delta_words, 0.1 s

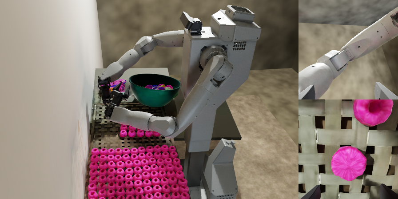R -307 1228 1728, 9 100 2, 13 1 -99, 59. L -158 960 1572, 45 -63 64, 89 24 -39, 59. Camera 1332, 0 56 83, 100 0 0

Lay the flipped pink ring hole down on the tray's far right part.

done
